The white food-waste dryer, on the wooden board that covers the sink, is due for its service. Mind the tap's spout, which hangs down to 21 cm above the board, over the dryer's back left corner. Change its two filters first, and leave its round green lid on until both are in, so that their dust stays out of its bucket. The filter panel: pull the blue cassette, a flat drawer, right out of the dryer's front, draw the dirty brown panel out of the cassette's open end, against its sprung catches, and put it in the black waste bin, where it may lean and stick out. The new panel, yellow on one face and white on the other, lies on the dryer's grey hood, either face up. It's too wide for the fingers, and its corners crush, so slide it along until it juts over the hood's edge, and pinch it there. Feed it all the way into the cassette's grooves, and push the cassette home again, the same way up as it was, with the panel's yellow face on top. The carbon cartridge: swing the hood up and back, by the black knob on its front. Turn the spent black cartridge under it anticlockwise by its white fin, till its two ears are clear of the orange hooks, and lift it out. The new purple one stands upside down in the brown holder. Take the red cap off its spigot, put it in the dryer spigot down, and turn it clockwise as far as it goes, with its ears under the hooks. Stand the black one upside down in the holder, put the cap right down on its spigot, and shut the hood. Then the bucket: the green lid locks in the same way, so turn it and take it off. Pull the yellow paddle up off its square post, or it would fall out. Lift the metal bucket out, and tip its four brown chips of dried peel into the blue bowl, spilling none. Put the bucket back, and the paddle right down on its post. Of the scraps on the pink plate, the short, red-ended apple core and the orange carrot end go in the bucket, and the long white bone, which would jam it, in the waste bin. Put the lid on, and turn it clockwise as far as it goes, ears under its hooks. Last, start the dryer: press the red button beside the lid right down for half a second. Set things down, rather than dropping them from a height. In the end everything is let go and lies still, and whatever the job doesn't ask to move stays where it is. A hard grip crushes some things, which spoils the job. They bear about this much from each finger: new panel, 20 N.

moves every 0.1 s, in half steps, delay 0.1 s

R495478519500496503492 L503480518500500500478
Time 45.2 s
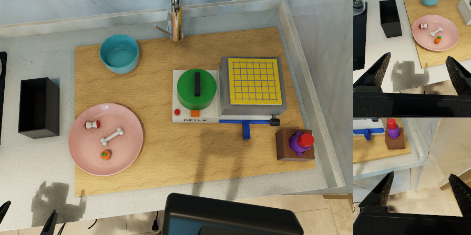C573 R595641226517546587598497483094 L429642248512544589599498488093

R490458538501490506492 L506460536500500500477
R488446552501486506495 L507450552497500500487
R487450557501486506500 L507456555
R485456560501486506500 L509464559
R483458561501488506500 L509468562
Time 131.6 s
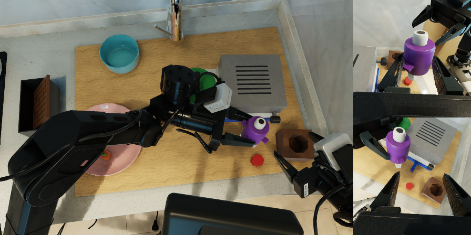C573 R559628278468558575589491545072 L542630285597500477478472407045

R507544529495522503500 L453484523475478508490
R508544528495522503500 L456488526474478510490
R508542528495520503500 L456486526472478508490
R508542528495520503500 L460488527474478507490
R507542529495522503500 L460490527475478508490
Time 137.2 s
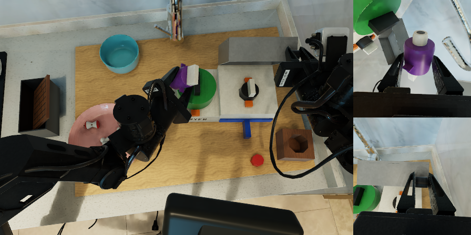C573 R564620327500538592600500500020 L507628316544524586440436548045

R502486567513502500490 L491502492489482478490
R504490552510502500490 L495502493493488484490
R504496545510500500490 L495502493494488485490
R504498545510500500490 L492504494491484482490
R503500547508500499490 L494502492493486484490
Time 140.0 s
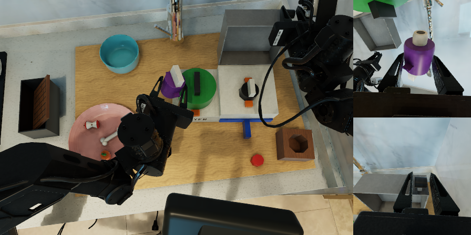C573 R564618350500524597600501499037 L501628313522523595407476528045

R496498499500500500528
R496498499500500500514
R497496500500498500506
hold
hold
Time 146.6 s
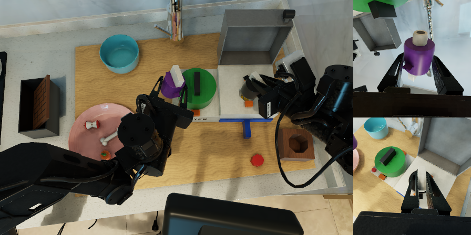C573 R546633314457552574587503549012 L501628313522523595407476528045

R454510436497522500490
R457512439497520497490
R458522445498518496490
R455526448499518494490
R451534452501520498490
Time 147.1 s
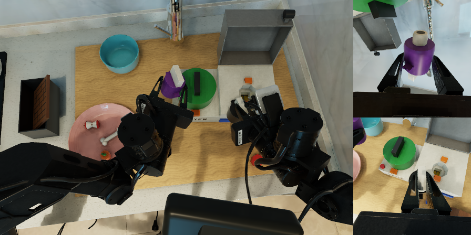C573 R537637301476555580596501528012 L501628313522523595407476528045

R447540454502518501490
R452544458503520503490
R456546462504520501490
R471530476502512501490
R477528481502508501490
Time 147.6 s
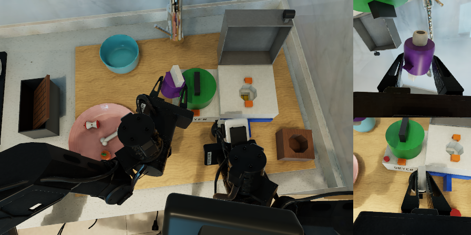C573 R528648291492554584600500510012 L501628313522523595407476528045

R486524486504512501490
R481528485503510500490
R484526485500506500490
R491518492
R496510499
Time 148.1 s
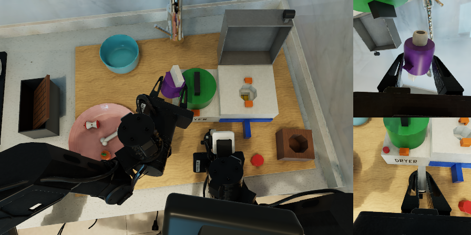C573 R525655288499553585600499502012 L501628313522523595407476528045

R497514500
R497514497
R498514499
R498514499
R497512500
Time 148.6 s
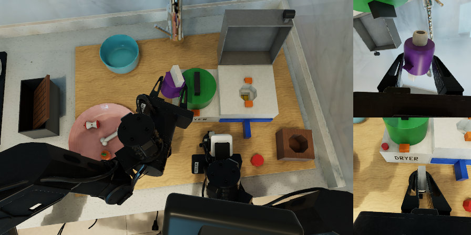C573 R524658288499552585600499501012 L501628313522523595407476528045

R497506500
hold
hold
hold
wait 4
R500502500501500498540
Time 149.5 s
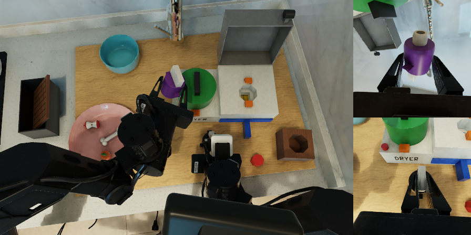C573 R524658288499552586600501501012 L501628313522523595407476528045

R500502500501500498540
R501502498498500499540
R502496501500502500540
R502496501502502501539
R502494501502502501524
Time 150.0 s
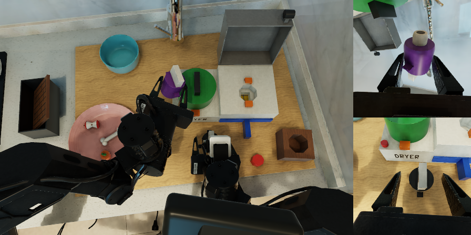C573 R524660288499552585600500502084 L501628313522523595407476528045

R502496501500500500508
hold
hold
hold
hold
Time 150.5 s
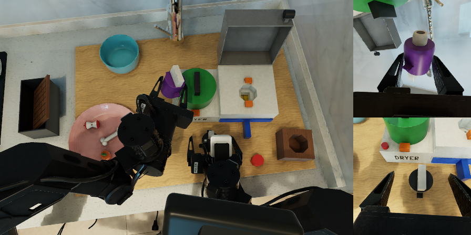C573 R524659288499552585600500501092 L501628313522523595407476528045

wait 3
R500474490
R502448481497498500500
R511430486498494506500
R525430495497492510500
R537438502495492512500
R542442506497492510500
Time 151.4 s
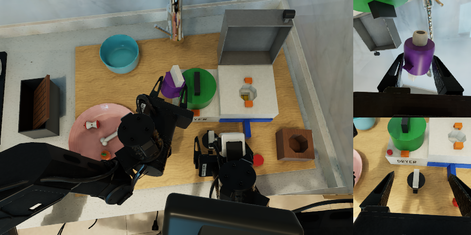C573 R527647286493554584600504506092 L501628313522523595407476528045

R545444508497492510500
R543444507495492512500
R544442510495494512500
R544438513497494513500
R543438514497492513500 L522500495
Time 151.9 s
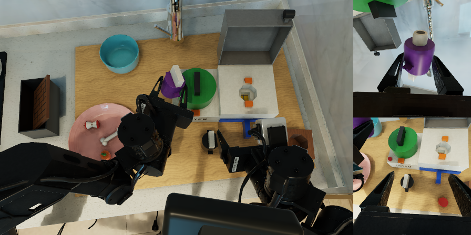C573 R537634287481557580598513513092 L501628313522523595407476528045

R543436514497492513500 L546500491
R523438526496492515500 L565498486498504499490
R502440538496492515500 L568506486
R476454548497494513500 L567506488
R461466551497494513500 L567506488
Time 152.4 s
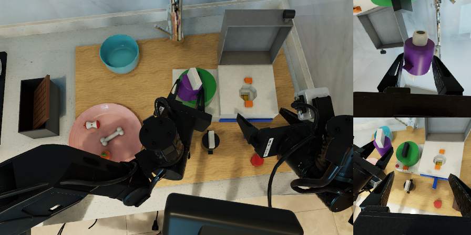C573 R542618294467557576594527521092 L513627311522524594407477528045

R469486532498494506500 L544504490
R475500531497498503500 L539506490
R475506534497498503500 L539504493
R472508537499496504500 L543500491
R484506520 L528502494
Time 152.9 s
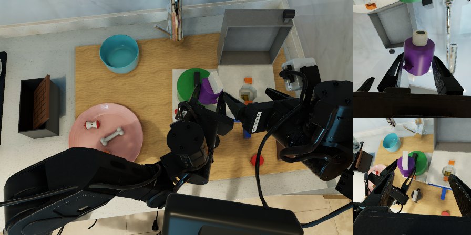C573 R535617301462557573592531523092 L522628310523524594407477528045

R489508517 L522504495
R489512517 L521502496
R490512518 L522498495
R490514515 L519500495
R491508514 L517500496497502500490
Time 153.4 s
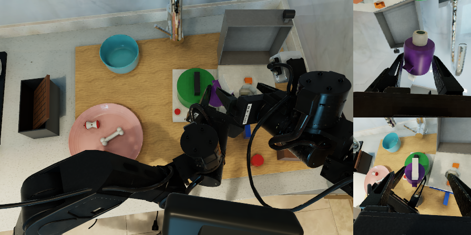C573 R533620305462557572592531524092 L527629309523524594407477529045

R491506514 L517500496
R491508514 L517498496
R491508514 L515498497
R495504509 L510502498
R498500506 L505502497
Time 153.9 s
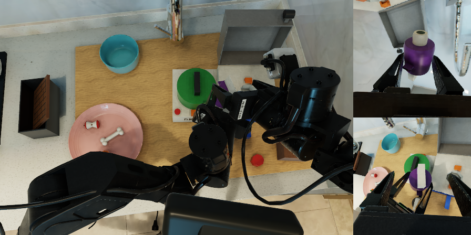C573 R531622307462557572592531524092 L530629308524525594407477529045

R497498503
hold
hold
hold
R496504505500498503460
R496510507501498506460
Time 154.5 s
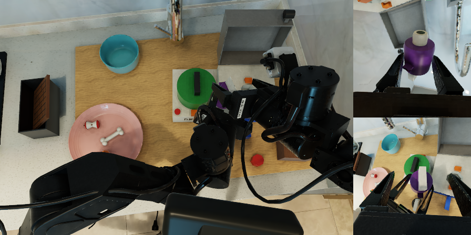C573 R531622308461557573592532524085 L530629308524526594407477530045

R502512507500500503460
R503508503499500502460
R501506498497500500460
R501504498498500499470
R498502499500500500487
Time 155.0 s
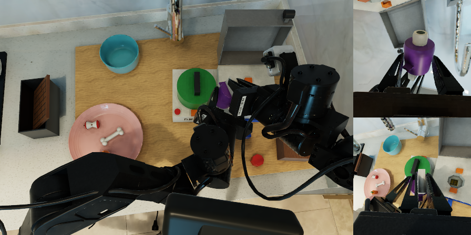C573 R531623309459555573591534525013 L530629308523525594407477529045

R498502499500500500489
R498502499498500499489
R500502497498500499489
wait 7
L499500502500500500540
L499500502500500500540
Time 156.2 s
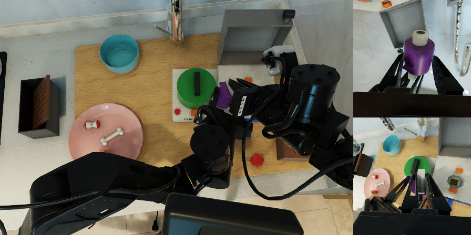C573 R531623309460556573591533525012 L530629308524525594407477529047

L499500502500500500540
R502494504 L499500502500500500523
R503492505 L499500502500500500508
R503492505
R502494504
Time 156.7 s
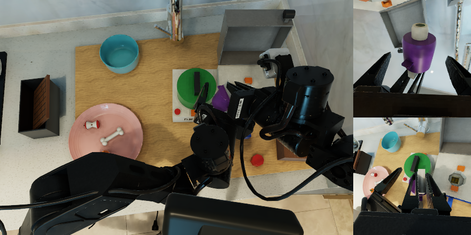C573 R531624308460557571591533525012 L530629308524525594407478530092

R503494503
R502496501
hold
hold
hold
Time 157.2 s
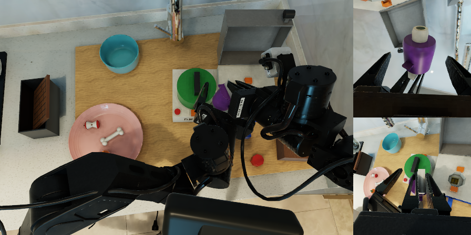C573 R531624308460557572591533525012 L530628308524525594407478530092

hold
L494494472
L486486445503500500500
L485484430502504507500
L482486434503506515500
R517510511508490496490 L482494459503510525500
R535520521516480493490 L484500482503514531500
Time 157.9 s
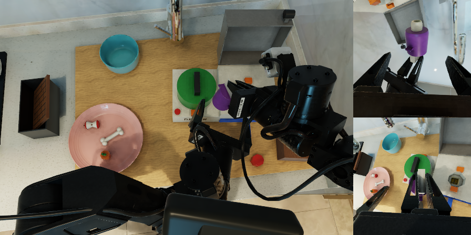C573 R531623309457555572590532529012 L527626295525526593411467533092

R551530523519480490490 L484504495502516535500
R550534521517480488490 L483504499502516535500
R548532521517478488490 L483504499504514537500
R546534522517478488490 L484504500505514535500
R546536522517478488490 L486506499503514534500
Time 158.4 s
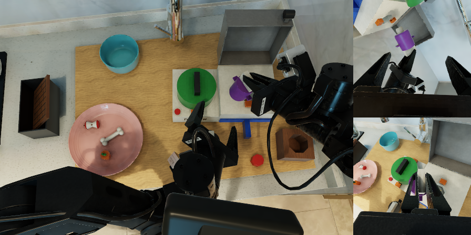C573 R541628315448546572585519550012 L524627294529531591430443542092

R548538521517478488490 L484506500502514535500
R534550515509486492490 L484506500504514537500
R519562508504494495490 L484504500504514537500
R504546498 L486506499502514535500
R499526494 L486506499502516535500
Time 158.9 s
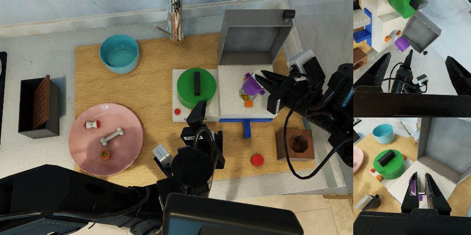C573 R549637319442542570579507561012 L521629293529538588459423548092

R498506496 L487506500504514537500
L488506498505514535500
L495510496503514534500
L495510496502514535500
L499512494504514537500
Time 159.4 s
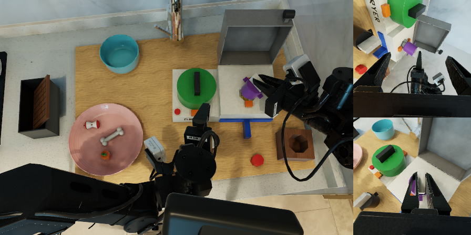C573 R549639319442543569578507562012 L519632291528546584493413549092

L502512494505514535500
L506516492505514535500
L508518491504514537500
L509522489504514537500
L510522490504514537500
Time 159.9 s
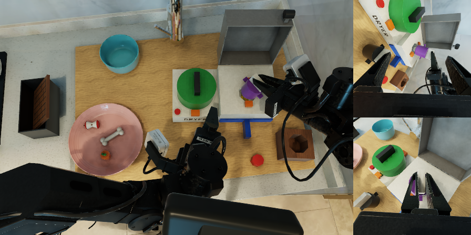C573 R549639319441543569578507562012 L519635291523550583527415544092

L510522490504514537500
L509522489502514538500
L509522489502514538500
L510520488504516537500
L510522488504516537500
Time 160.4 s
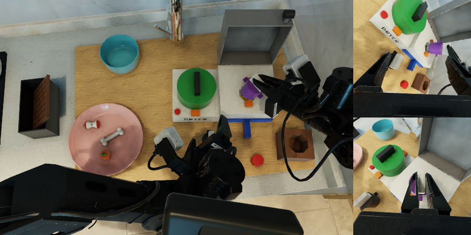C573 R549639319441543569578507562012 L520639289516554582559428536092

L509522489504514537500
L509524489505514538500
L510522488504516537500
L510524488502516538500
L510522490502514538500
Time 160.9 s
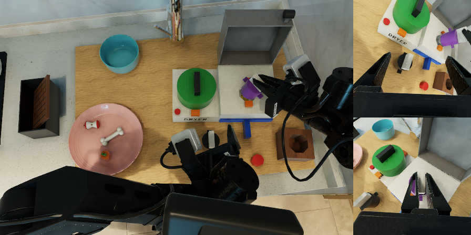C573 R549639319441543569578507562012 L522643286509555583583451524092

L512522489504514537500
L510524488504516537500
L508518491502510523500
L506516492502508520500
L506514492503510525500
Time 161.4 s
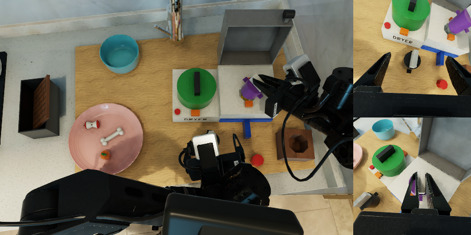C573 R549639319441543569578507562012 L523647285503555584596475513092

L506514492502508523500
L508516491502510523500
L508516491504512527500
L506514492504508524500
L504512493501504511500
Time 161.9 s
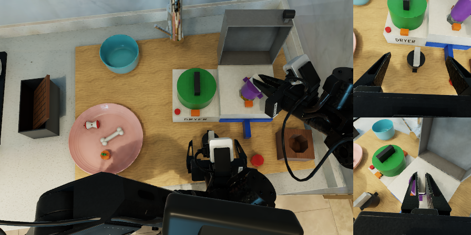C573 R549639319441543569578507562012 L524650283498552585600498504092

L504508495
L503504497
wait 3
R500504500502502501490
R501510498
R501518498503502503490
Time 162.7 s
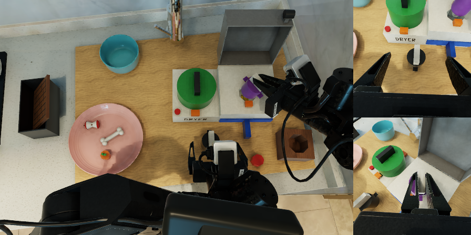C573 R549639319442541570578506562012 L524651283498552585600499503092

R501522498
R504522498
R508520496
R507516498498502496490
R503518500496502492490
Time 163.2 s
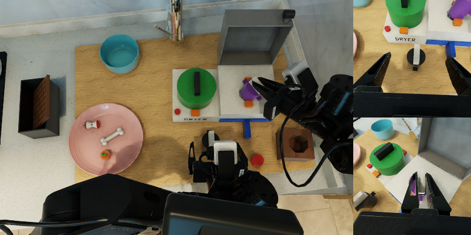C573 R550642318441540571578506562012 L524651283498552585600499503092

R497520500495502491490
R496522502492502488490
R495522503492500488490
R495524503492500488490
R496526502492502491490
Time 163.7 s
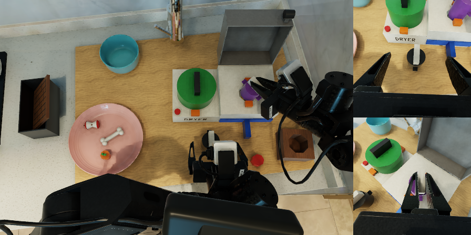C573 R549644319445545570579501562012 L524651283498552585600499503092

R497526503495502493490
R499524502
R499524502
R500518500
R500510500
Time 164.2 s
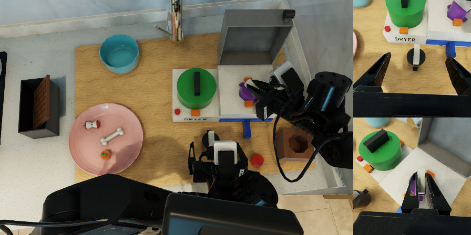C573 R548649319446549569579500561012 L524651283498552585600499503092

R502504501
R502504501
R500506500
R501506498
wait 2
R502502501498518499490
R503500503498534499490
R503502500499538502490
R501500498500538503490
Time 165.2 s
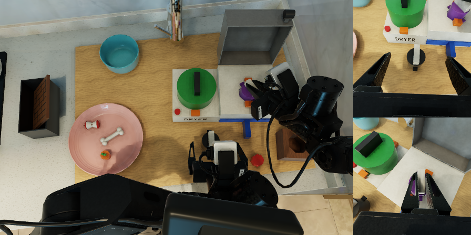C573 R548649320458550576588500548012 L524651283498552585600499503092

R501500498500538500490
R501500498500538500490
R500500500499538502490
R501502498499538502490
R501502498499538502490
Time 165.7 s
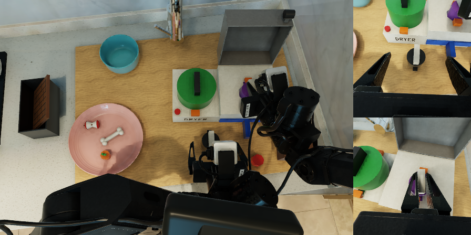C573 R549649320487550586599501515012 L524651283498552585600499503092

R500502500499540502490
R500502500500524500490
R500502500500506500490
R503502500
hold
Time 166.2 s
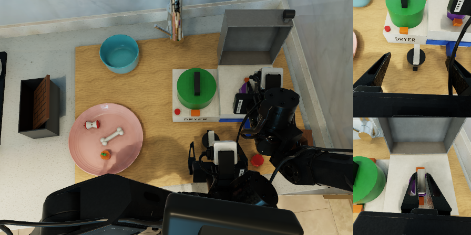C573 R549649320503550587600500496013 L524651283498552585600499503092

hold
R503504500
R503504500
hold
R503502500500502500539 L500500500500500500460
R500502500500502500539 L500500500500500500460
R496500499498496499529 L500500500500500500463
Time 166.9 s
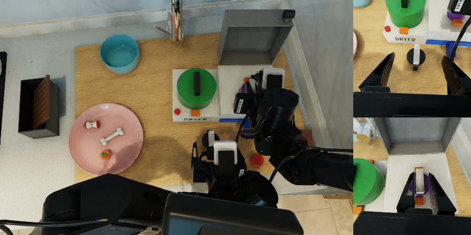C573 R550649320506550586600501493031 L524651283498552585600499503069

R497498500500496500510 L500500500500500500483
R499496502 L500500500500500500494
hold
hold
hold
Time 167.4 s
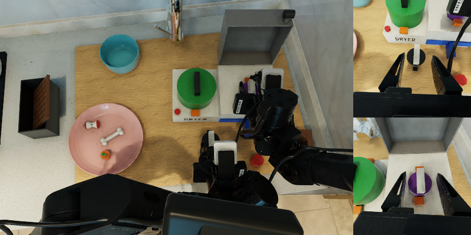C573 R550649320505550586600501494050 L524651283498552585600499503043

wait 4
R500476487
R500454474497500497500
R508438494504498498500
R515440520510498500500
R522450539513498500500
R526454544514498499500
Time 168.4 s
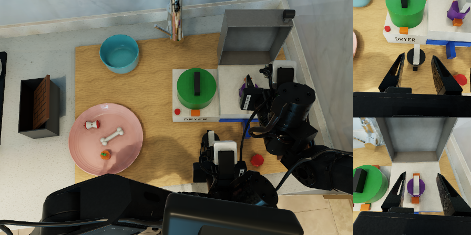C573 R552637321503546589600500496050 L524651283498552585600499503043

R527454546516500500500
R527452546514500501500
R527452546514500501500
R526452547516500500500
R526454547514498499500
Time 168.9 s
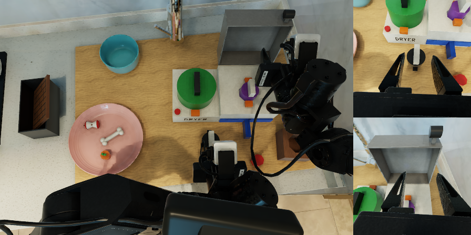C573 R558626331502535594600501497050 L524651283498552585600499503043

R526458547514498499500
R518474528508500499500
R513484529506500499500 L500512513500502500500
R509486533504498501500 L498522522
R512486536507500501500 L495528525499502502500
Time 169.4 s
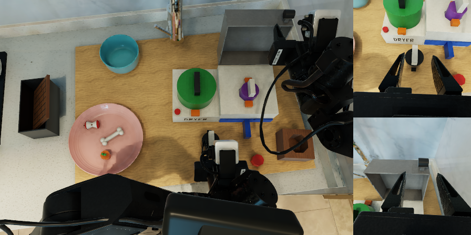C573 R563618340501527596600500499050 L525651284499552585600499502043

R508492522 L496520515
R502502520 L496516507
R498506522 L498514506
R501508521 L496516507
R500508518 L496516507
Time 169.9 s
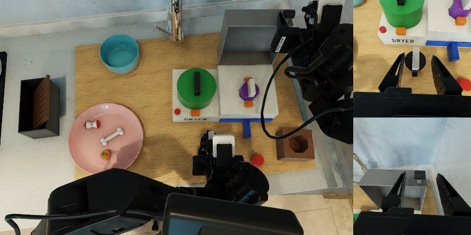C573 R564617346501524597600500499050 L525656287500553585600499501043

R500506518 L498514506
R499506517 L498514506
R500506516 L498514506
R500506513 L498512506
R499504507 L497508503
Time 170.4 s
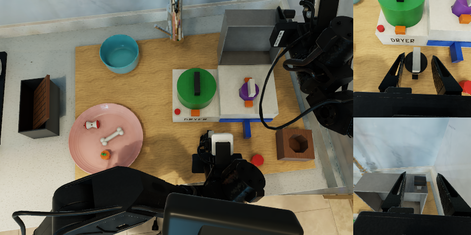C573 R564617349501524597600500499050 L525658288500553585600499501043

R499504504 L499504502
R499504502
R500504500
R500504500
R500504500
hold
R499504502
R499502502500500500460 L500500500500500500460
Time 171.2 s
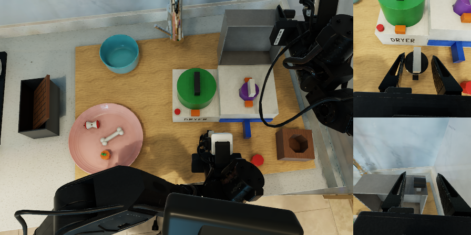C573 R564617350501524597600500499050 L525659288499553585600500501043

R500502500500500500460 L500500500500500500460
R500498500500500500464 L500500500500500500473
R503498500500502500482 L500500500500500500490
R501500498500502500482 L500500500501500498490
R503498500500502500481 L500500500500500500490
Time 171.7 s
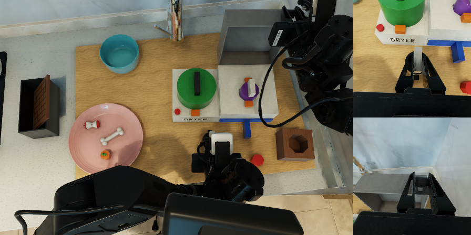C573 R563618350500524597600500500020 L525659288499553585600500501012

hold
hold
hold
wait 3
R500498490 L500472500
R501496480497500500490 L500444500
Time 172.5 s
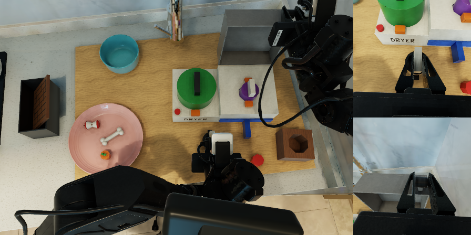C573 R563618350500524597600500500020 L524659288499553585600501501012

R501496464493500499490 L500426500498500493490
R500494453492500501490 L503410505497498482490
R498498439489500501490 L499426507492498472490
R500502430487500500490 L499448507485496465490
R500510425486500501490 L495466506484496466490
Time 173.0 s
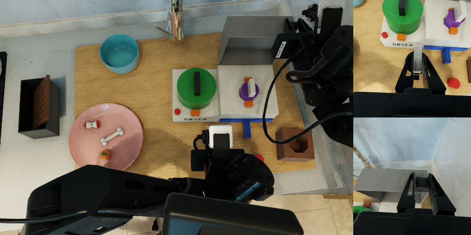C573 R564617340500530595600500500020 L524647288505558581600490501012

R499514422484500500490 L496472507485498467490
R499512445489500501490 L495480509491498477490
R499520445489500501490 L492482506491496480490
R497528438484498500490 L495486503487496474490
R499526445486498501490 L495484506491498477490
